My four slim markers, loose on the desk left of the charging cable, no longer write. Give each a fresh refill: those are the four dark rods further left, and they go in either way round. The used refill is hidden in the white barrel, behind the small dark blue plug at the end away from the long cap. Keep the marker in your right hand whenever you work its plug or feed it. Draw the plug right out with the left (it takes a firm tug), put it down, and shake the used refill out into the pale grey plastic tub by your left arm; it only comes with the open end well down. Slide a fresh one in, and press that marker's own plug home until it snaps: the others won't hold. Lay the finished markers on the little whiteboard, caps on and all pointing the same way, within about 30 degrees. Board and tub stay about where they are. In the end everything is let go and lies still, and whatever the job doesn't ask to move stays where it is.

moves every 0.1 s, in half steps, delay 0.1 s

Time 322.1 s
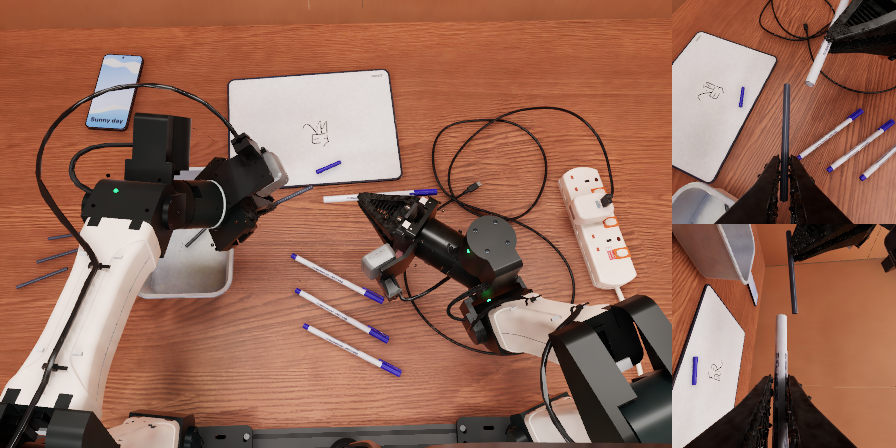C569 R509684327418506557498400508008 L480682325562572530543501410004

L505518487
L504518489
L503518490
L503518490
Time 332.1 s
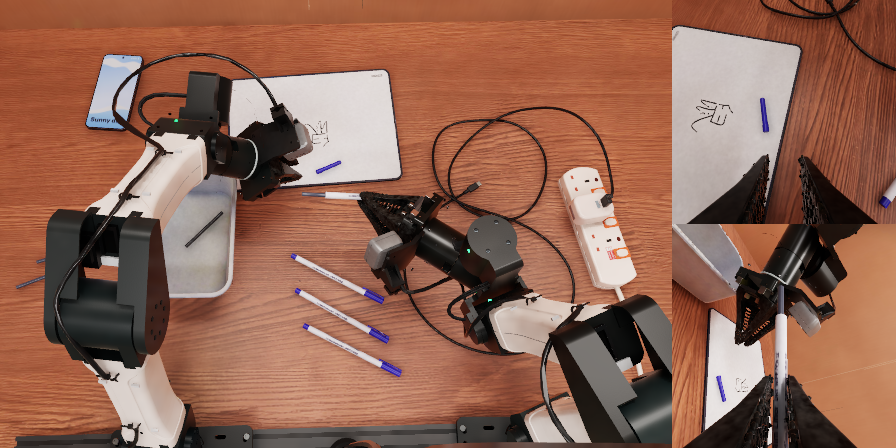C569 R509684328419506558518408536008 L487707350566573520527501404019

R500498500479502516493 L507544520490482508500
R500498500479502516493 L507538520493484508500
R500498500481502517493 L507534520493486508500
R500498500483500513493 L504532516493488508500
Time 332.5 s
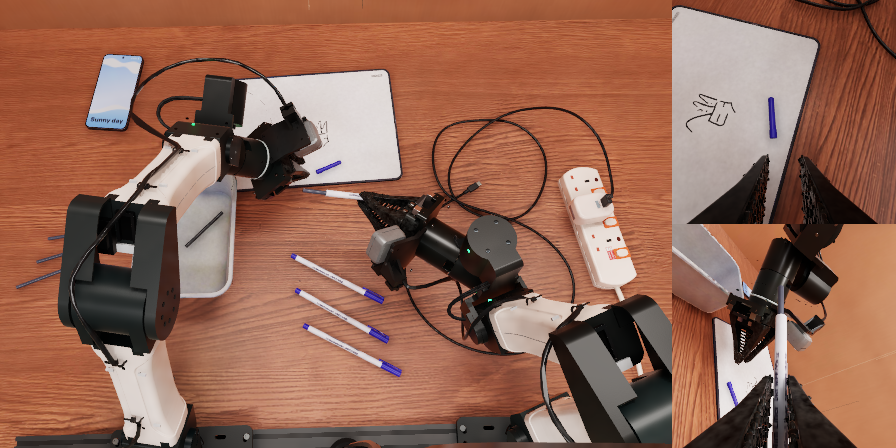C569 R509684328419506558525414545008 L489712353563574522534499406019

R500498500484500511493 L502526520496488507500
R500500500487500511493 L503516523500490507500
R500498500482500515493 L503514523501492505500
R500498500475502518493 L505516524501492505500
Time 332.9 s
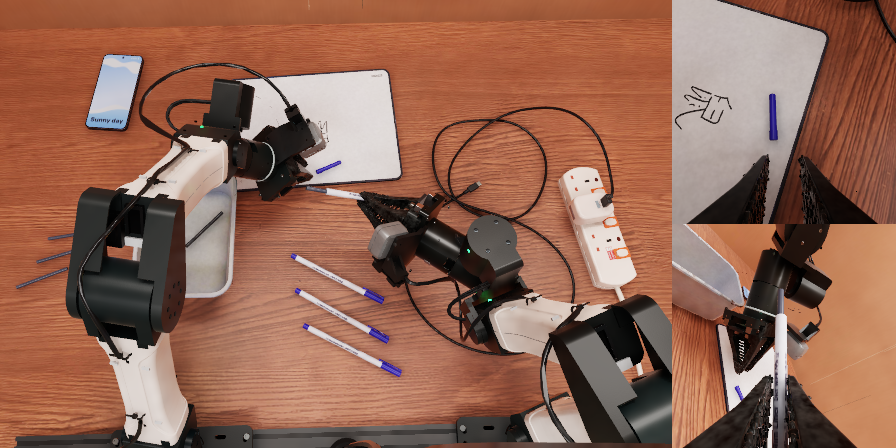C569 R509684328419506558530420551008 L490716353562576522537497407019

R498498499474502520493 L505516524501492505500
R500498500470502524493 L504510521501492505500
R500498500463502527493 L500504519501494505500
R500498500463502527493 L499502518501494505500
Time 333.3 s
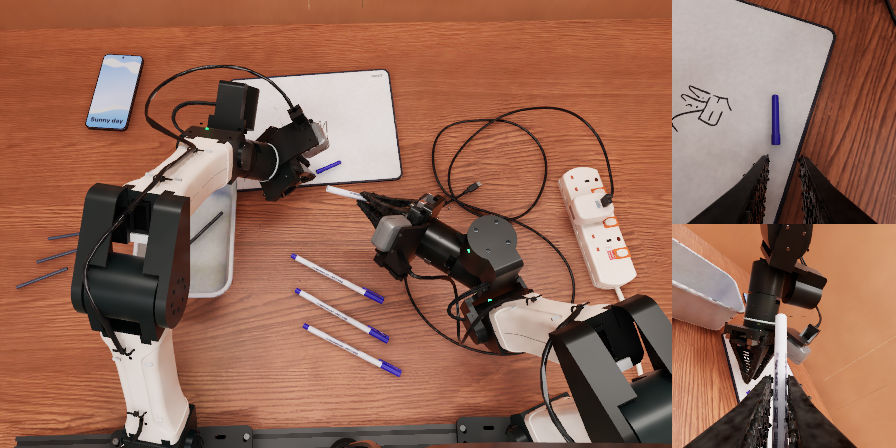C569 R509684327419506558538430561008 L491718354561576522538496408019

R500498500467502524493 L499502518501496505500
R500498500475502518493 L498504515501496505500
R500498500482502515493 L498504515501496505500
R500498500489502510493 L498504508
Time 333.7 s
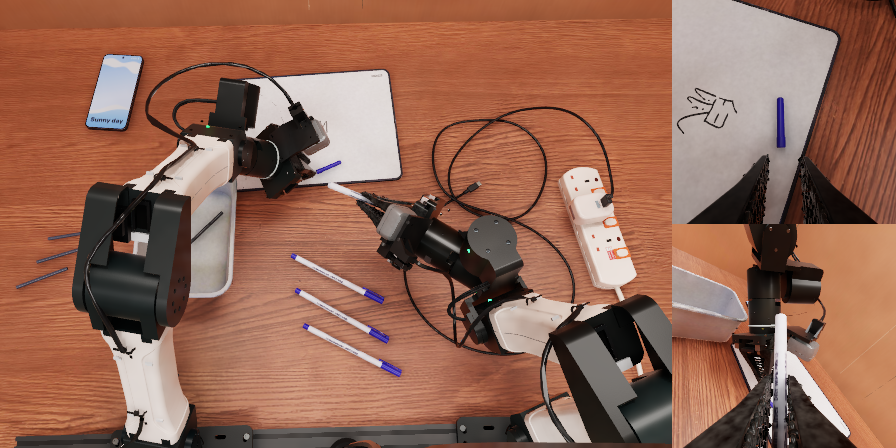C569 R509684327419506558545445570008 L491717356560576524539497408019

R502498501494502506493 L499502506
hold
hold
hold
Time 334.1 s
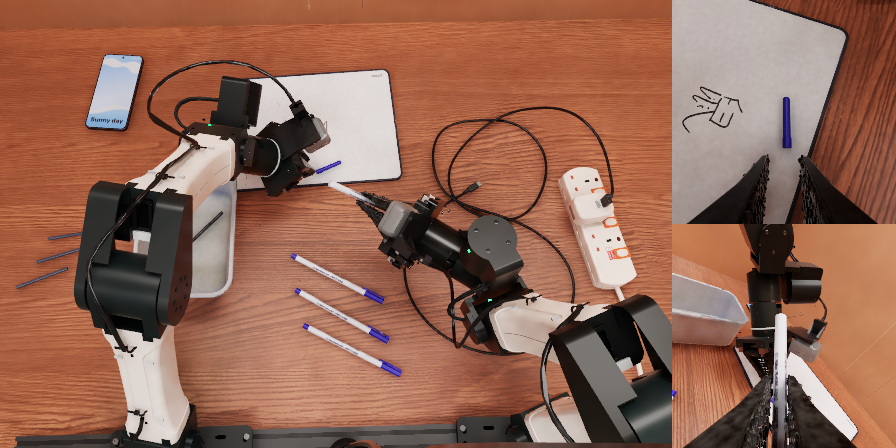C569 R509684327419506558547449572008 L491718357559577525540498409019

hold
hold
hold
hold
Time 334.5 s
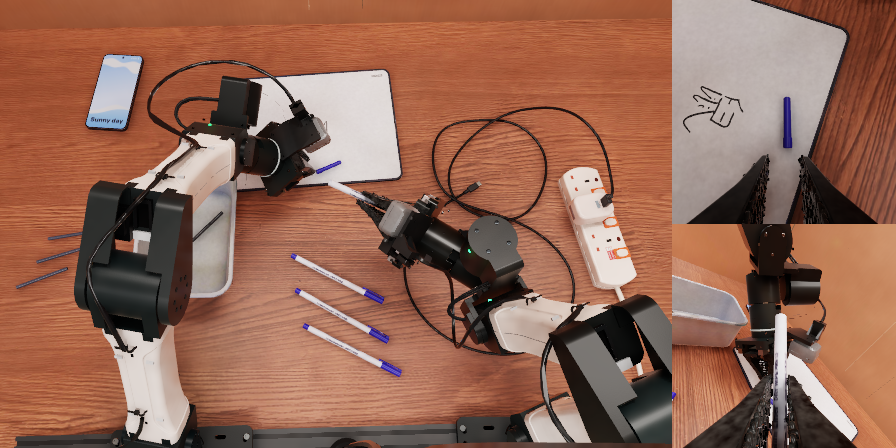C569 R509684327419505558548449572008 L491718357559577525540498409019

hold
R498502499502500497493 L507510500498498499500
R498502499506498494493 L513518501
R498502499506500494493 L511516502
R497502501513498489493 L508518502500496500500
R495500501518498485493 L504516505
R495500501522498483493 L503520499
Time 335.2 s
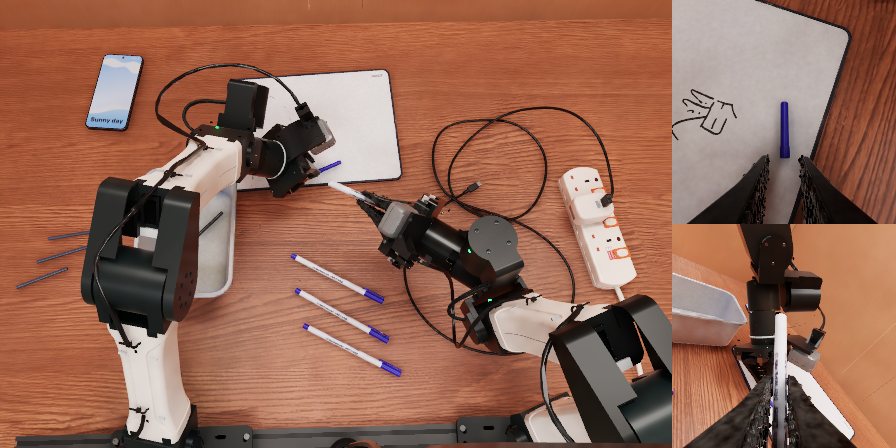C569 R509684327419505558546446570008 L493720358559577525541498409019

R495498501520498486493 L500524493
R492496502525498482493 L498526492
R489496503531498479493 L497528489
R491494504527498481493 L495528488
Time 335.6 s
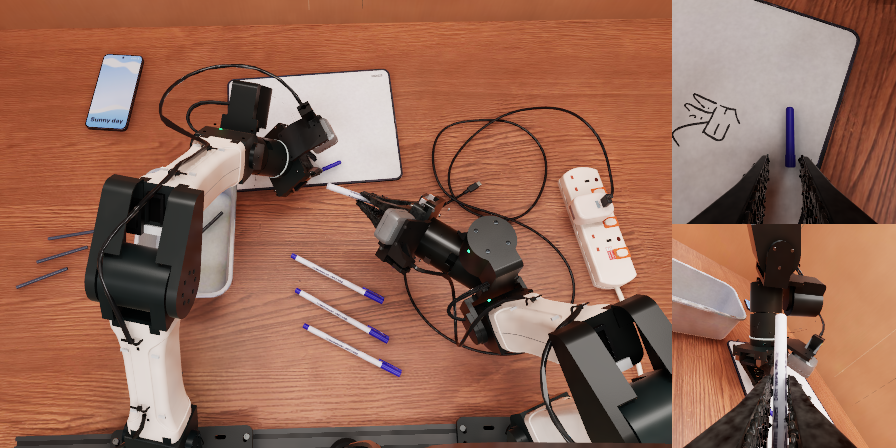C569 R509684327418506557541436565008 L494721359559576526542499409019

R491494507527500481493 L497524486
R493492508527500481493 L496520484
R492492509524500484493 L496518484
R492490509520500486493 L496518484
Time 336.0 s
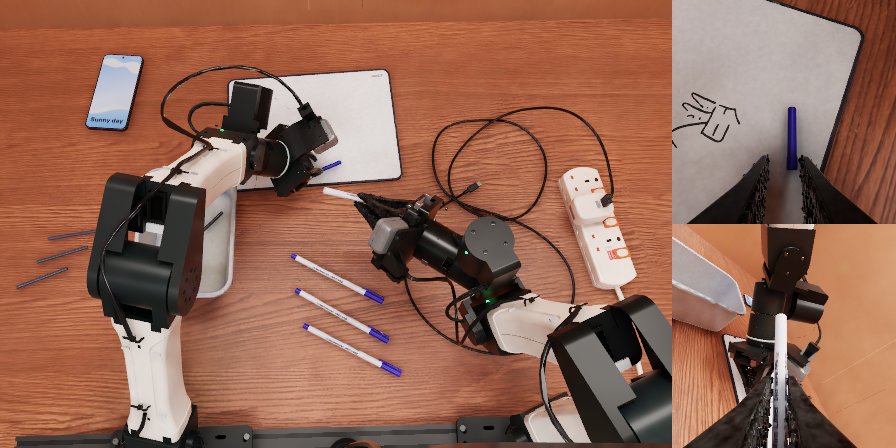C569 R508684327418506557535426558008 L494722359559576526542499409019

R493488508514500492493 L495518485
R493488508512500495493 L495514488
R493486508508500498493 L497508493
R493488508508500498493 L497506493
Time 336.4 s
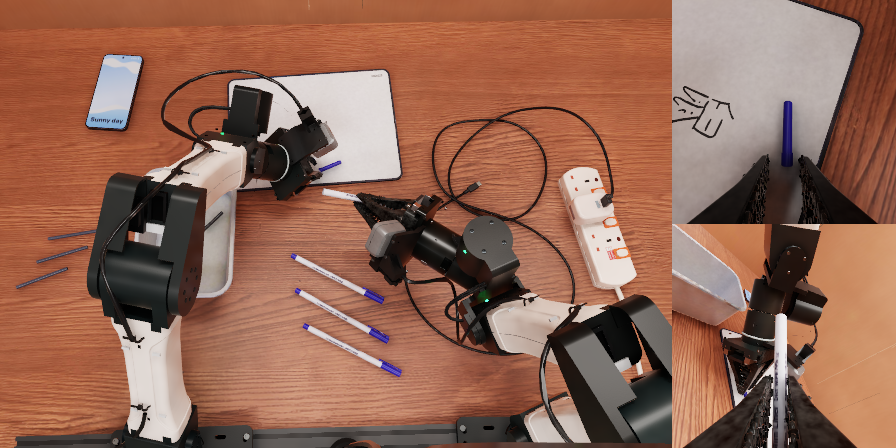C569 R508684327418507557532422554008 L493724358559577526542499409019

R496490507505500499493 L497506493
R498496503 L497506493
L497506493
L497506493
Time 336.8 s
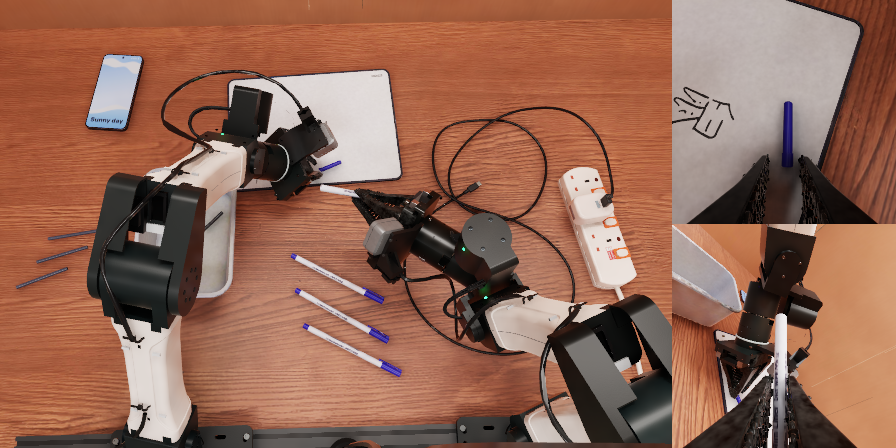C569 R507683328418505558531420552008 L494724358559577526542499409019

L497506493
L497506493
R500500500500500500505 L496504495
L497500498
L497500498
L497500498
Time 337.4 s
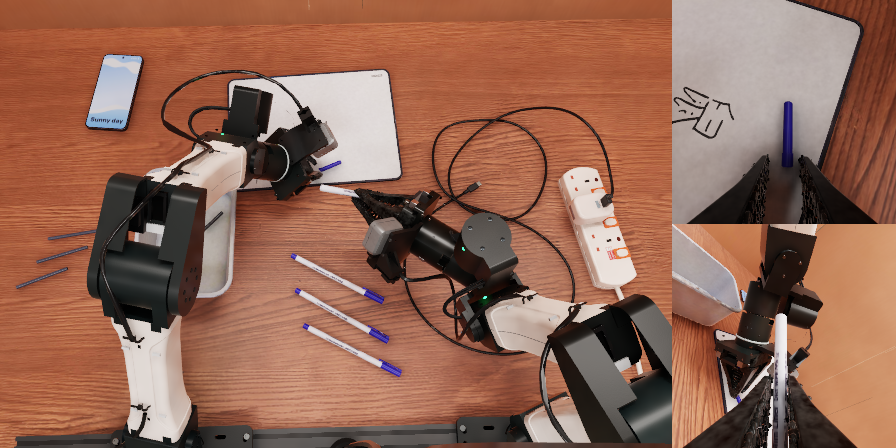C569 R507683328418506558531420552008 L494724358559577526542499409019

L497500498497498501495
L497500498497498501495
L497500498497500501492
L497500498497500501493
L497500498499500502494
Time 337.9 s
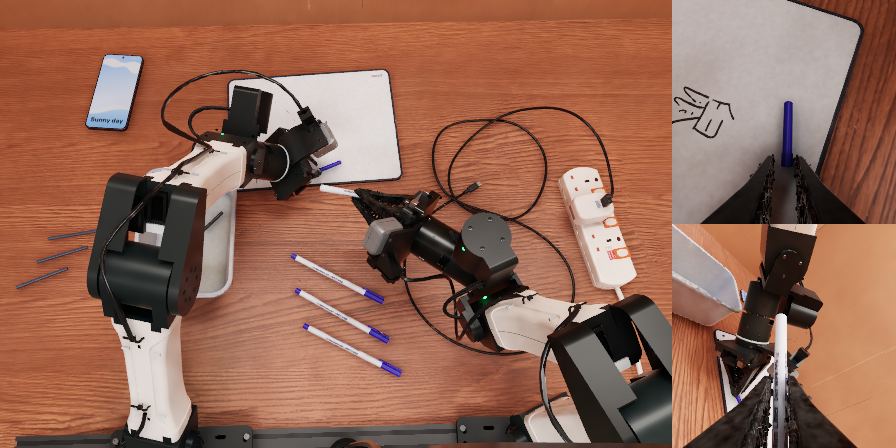C569 R507683328418506558531420552008 L493724358559577526542499409010

L497500501500500500495
L497500501500500500495
L497500498499500502495
L497500501499500502495
R500500500504498498500 L497488501502500501505
R500500500507498497500 L497476501504500500500
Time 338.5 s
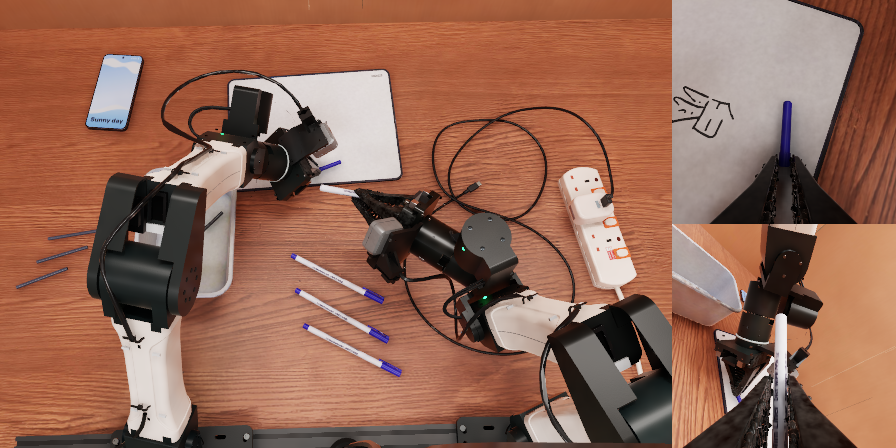C569 R507683328418506558531420552008 L493724358559577526542498409007

R500500500515498490500 L495448492508500498500
R500500500521498484500 L493422484514500497500
R500500500520498486500 L495418488516500496500
R500500500523498486500 L494402487520502493500
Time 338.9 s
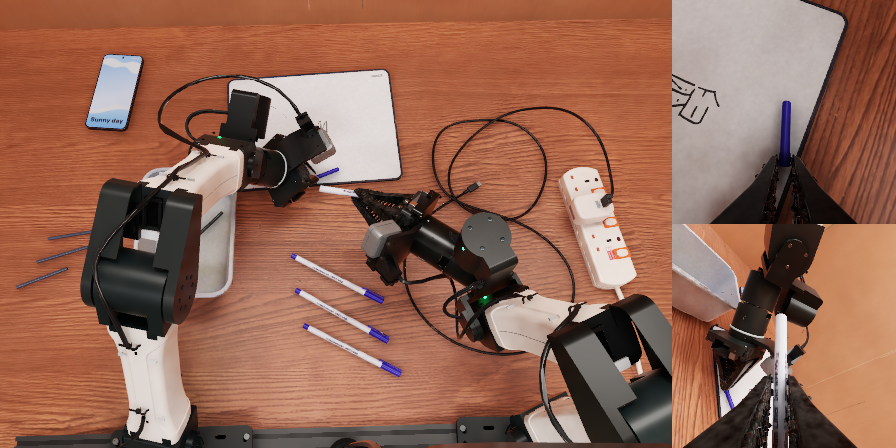C569 R507683328418506558527416547008 L492722354558578524542496409007

R501500498524498484500 L490400473517504494500
R501500498526498483500 L490402462516506493500
R501500498527498481500 L489398463517508491500
R501500498528498480500 L486398461517506491500
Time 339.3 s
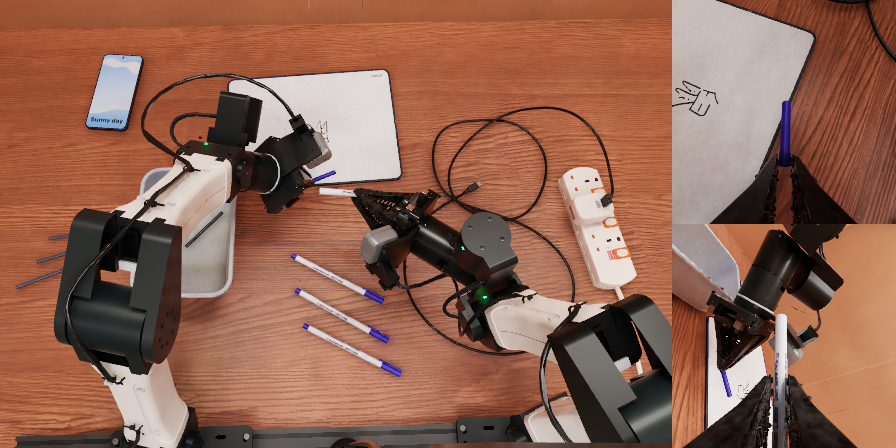C569 R507683328418506558520409537008 L491712347558577525541498409007

R501500498528498480500 L484402460514506492500
R501500498527498481500 L481402458514506492500
R500500500527498481500 L476404458512504491500
R501500498526498483500 L474410461511502493500
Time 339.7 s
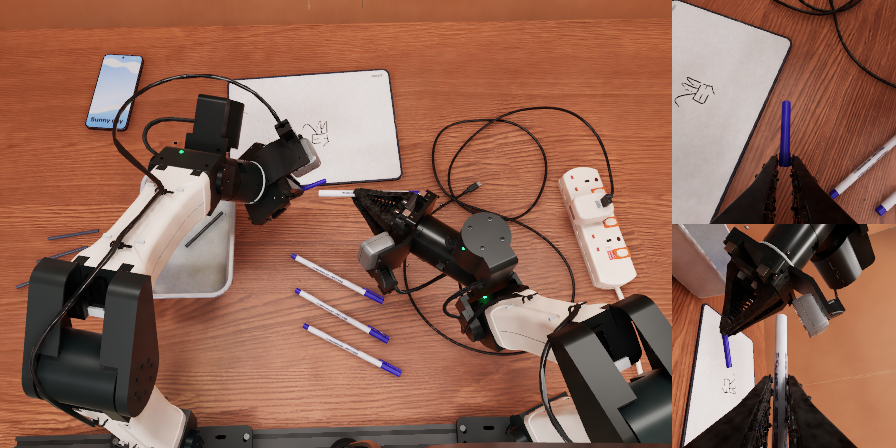C569 R507683328418506557511404524008 L487701338559577524541497409006

R501500498523498486500 L475416464511502493500
R501502498519498488500 L476424470510502494500
R501502498515498490500 L478434475512502495500
R501502498512498491500 L482440483512502495500
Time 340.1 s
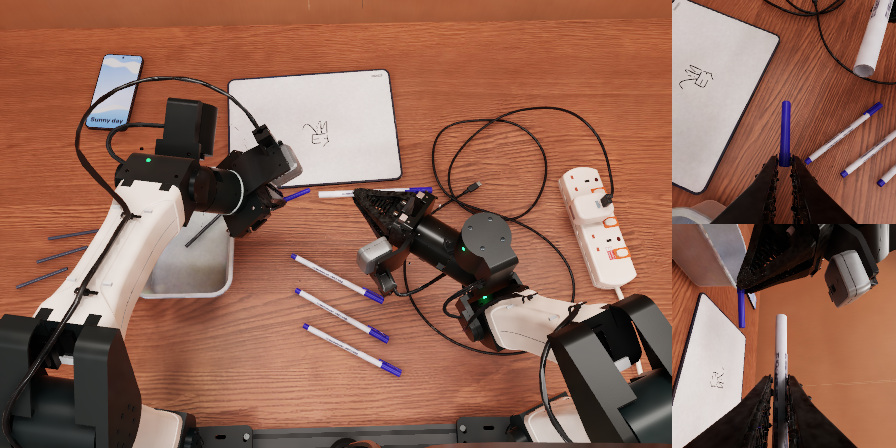C569 R507683328418505557503401514008 L481692330558578523543494410007

R501504498509498493500 L494444487514502497500
R501502498508498495500 L502448489515502495500
L507450492515502495500
L508456491512502495500
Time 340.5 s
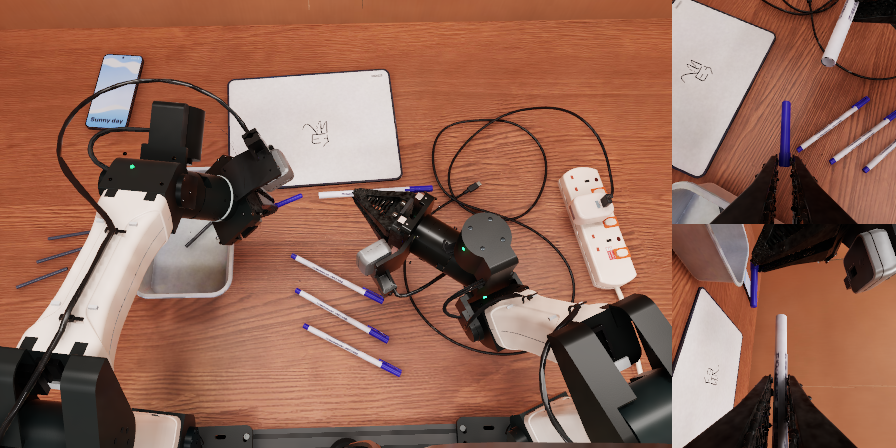C569 R507683328418505557500400509008 L479688327558579523543495410007

L507462492509500496500
L510466494509500496500
L516468496512500495500
L518472497511500497500
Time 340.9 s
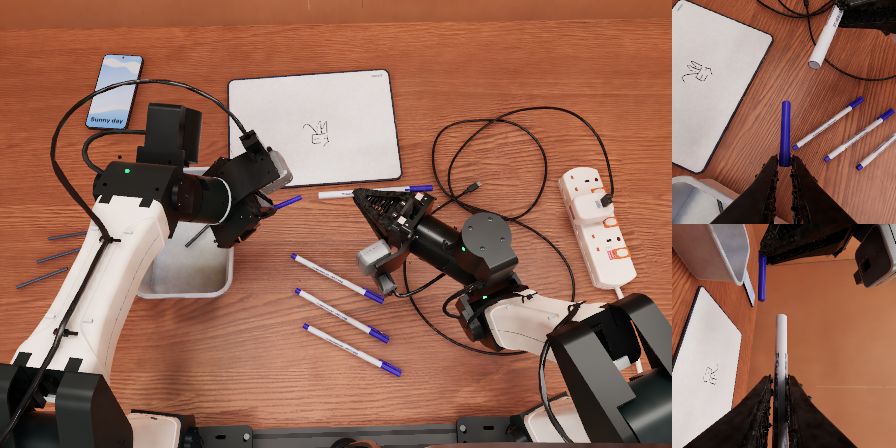C569 R507683328418505557500400508008 L480687325558578523543494410007

L514474499511500497500
L509474505511500497500
L506474506512500495500
L508474507512500495500
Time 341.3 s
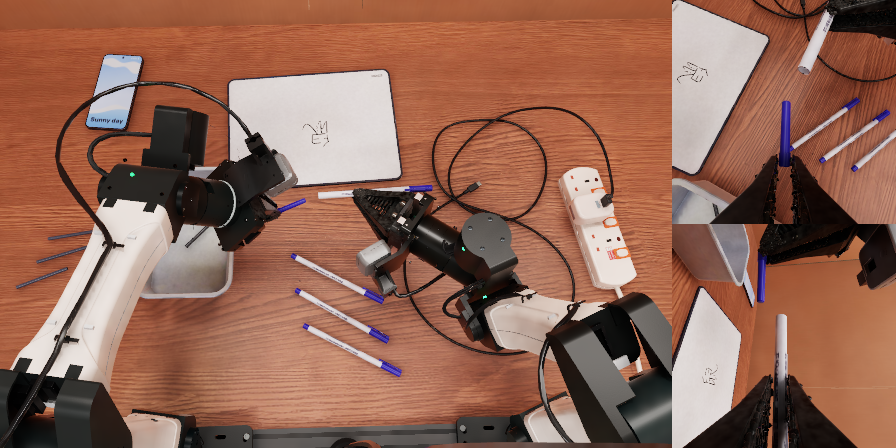C569 R507683328418505557500400508008 L481686324557579523544494410007

L508474507512500495500
L507478504509500496500
L503486502507502497500
L503494502
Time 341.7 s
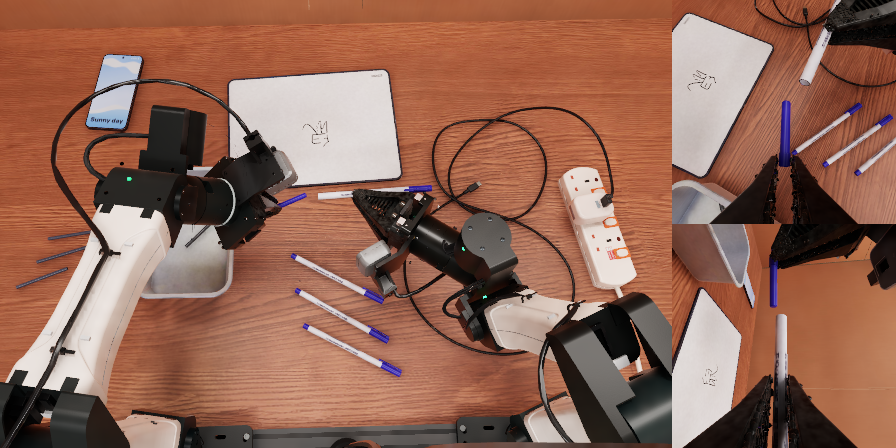C569 R507683328418505557500400508008 L481684325558577526544498410007

hold
hold
hold
hold
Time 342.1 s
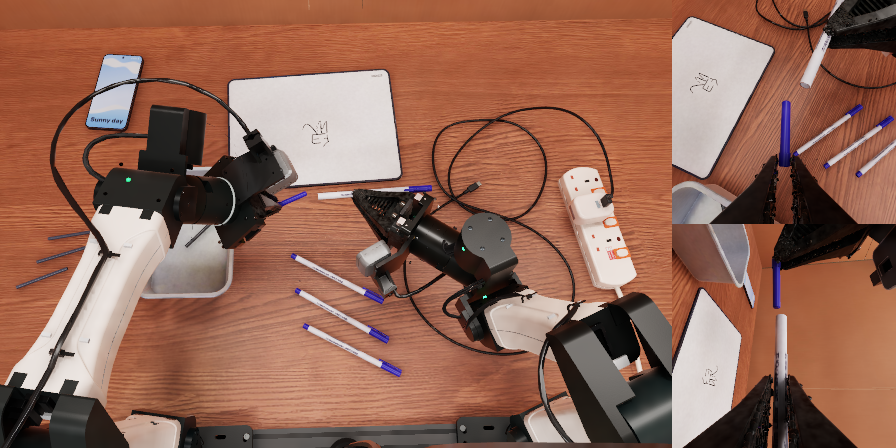C569 R507683328418505557500400508008 L481683325558577527544498410007

hold
hold
hold
hold
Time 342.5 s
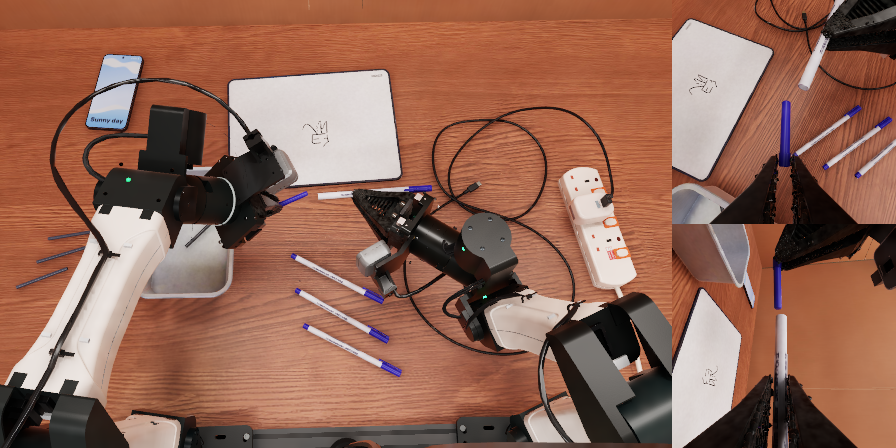C569 R507683328418505557500400508008 L482683325559576527543498410007

L503498499
L508498498500498500500
L510496499
L508496498
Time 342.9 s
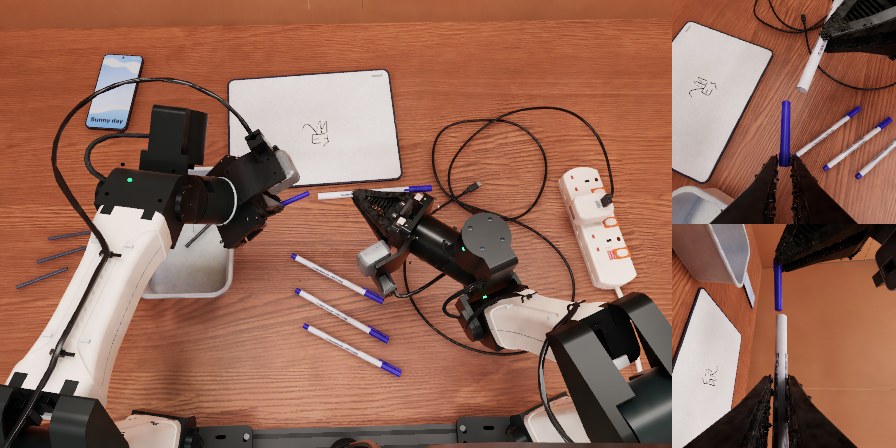C569 R507683328418505557500400508008 L483683325559576527542499409007

L503496499
hold
L497496501
L497496501
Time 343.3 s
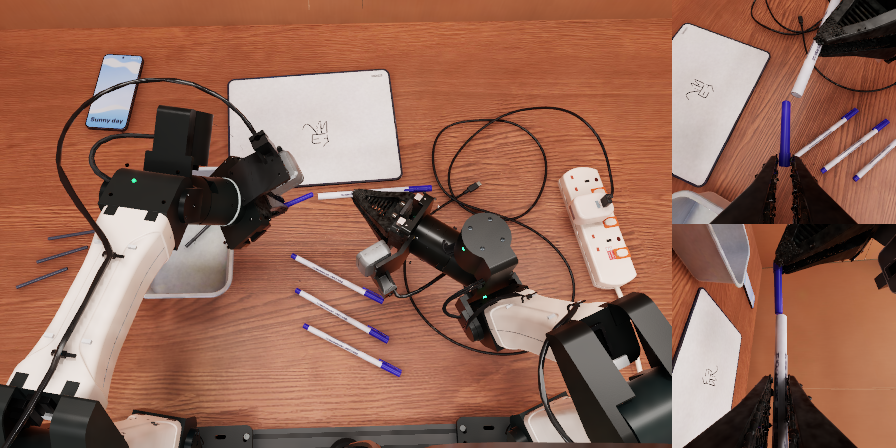C569 R507683328418505557500400508008 L484683324560576526542498409007

hold
hold
hold
hold
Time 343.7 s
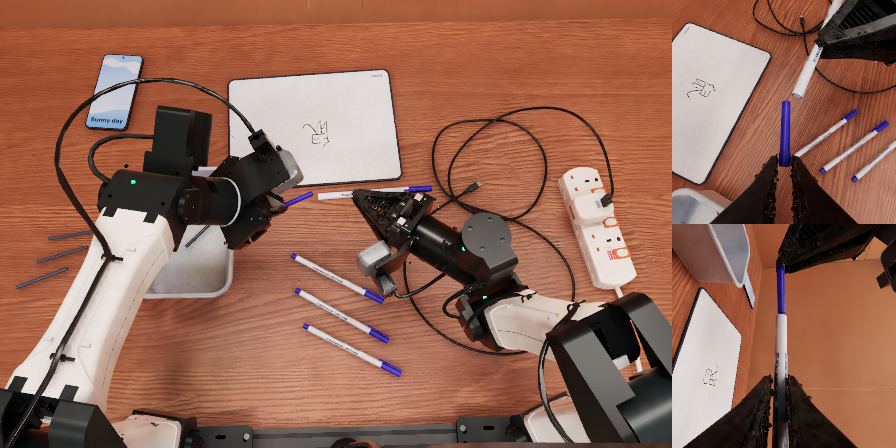C569 R507683328418505557500400508008 L483682324559576527544498410007

hold
hold
hold
L505498499
L510498494501504498500
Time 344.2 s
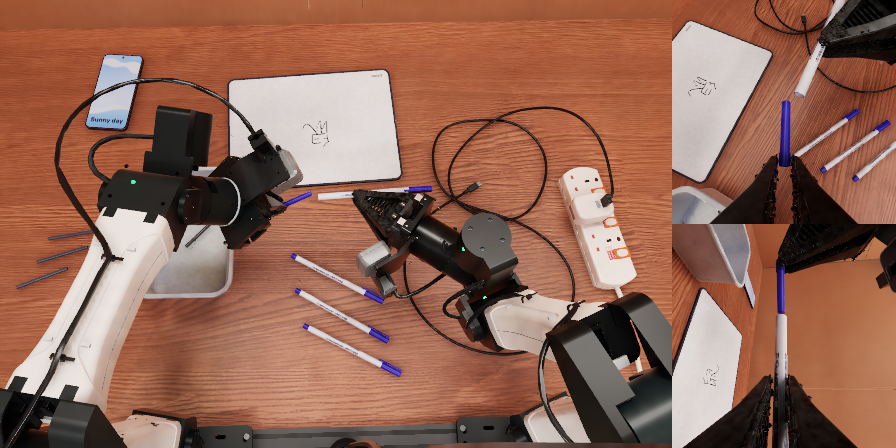C569 R507683328418505557500400508008 L483682324559576527544498410007

L512500495
L509500496498504499500
L510502494
L509502493498504499500
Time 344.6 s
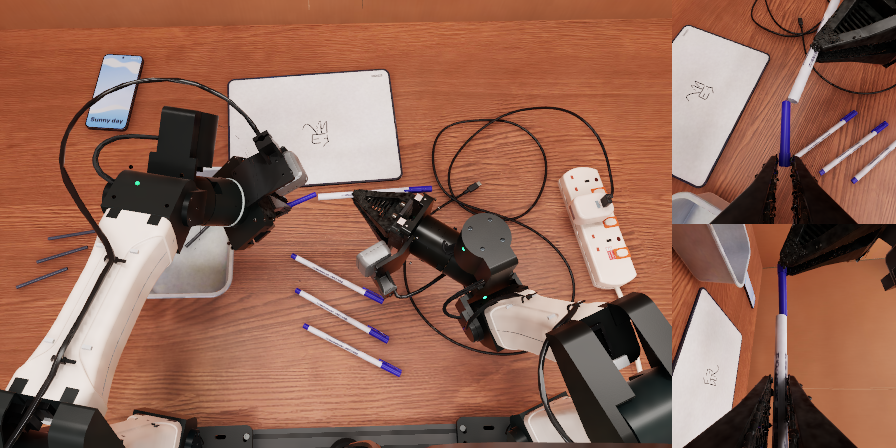C569 R507683328418505557500400508008 L485682324559576527542499409007

L508502495
L508502495
L508502495
L508502495498504499500
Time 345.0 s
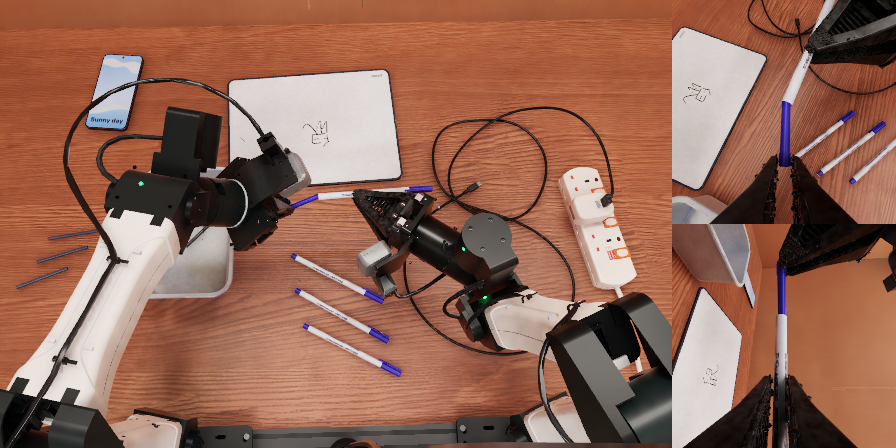C569 R507683328418505557500400508008 L486682323559576526541499409007

L508502495
L509502493
L509502493
L508500495
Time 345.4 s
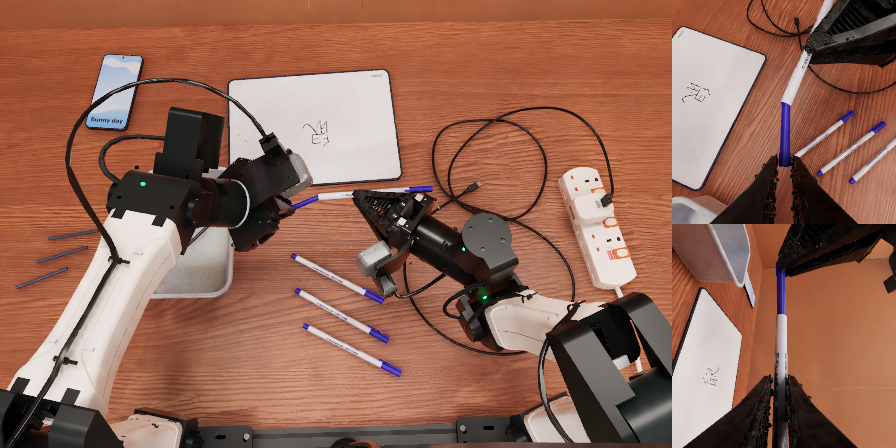C569 R507683328418505557500400508008 L486682323559576526541499409007

L508500495
L508500495
L508500495
L508500495
L506500494
L505500496
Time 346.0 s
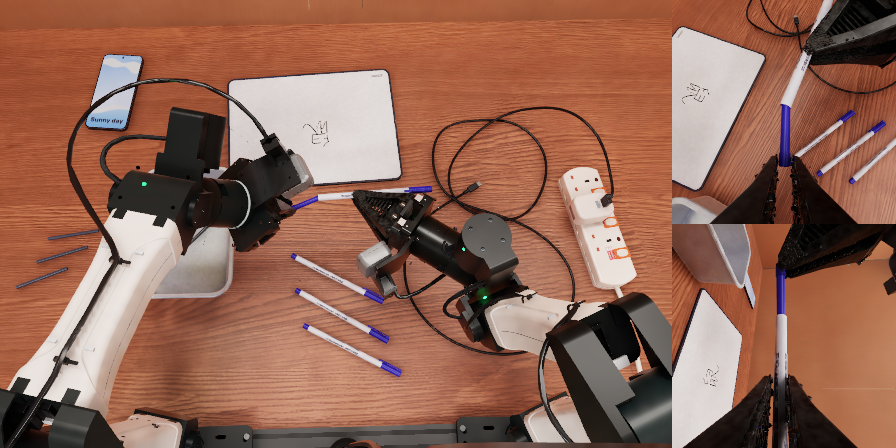C569 R507683328417505556500400508008 L486682323559576526541499409007

L505500496
L505500496
L505500496
L505500496
L505500496
L505500496
L505500496
L504500498
L504500498
L504500498
L504500498
L504500498
L504500498
L504500498
L504500498
hold
L503500502499514497500
L500500507499524497500
L502498515501536498500
R500496504 L502494520505542499500
R500494504 L503492523510544499500
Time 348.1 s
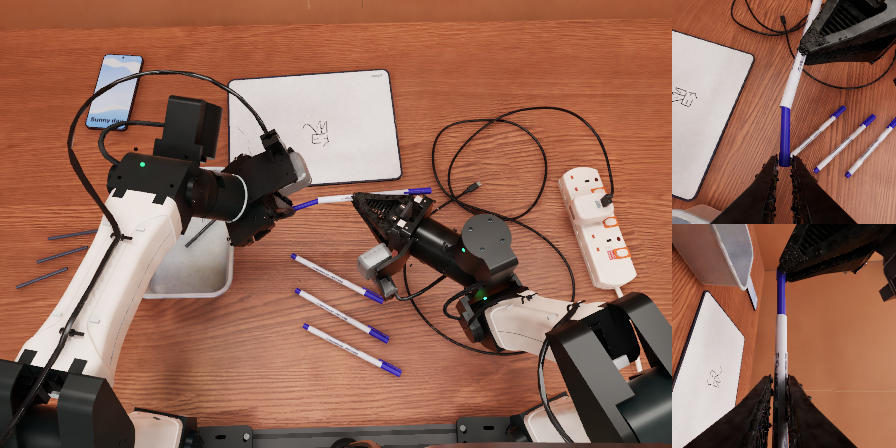C569 R507684327417506556499400509008 L486683323563576516531494405007

R501494505 L504492525513546498500
R501494505 L505492524514542499500
R501492505 L506492525514538499500
R501492505 L509490520514524499500
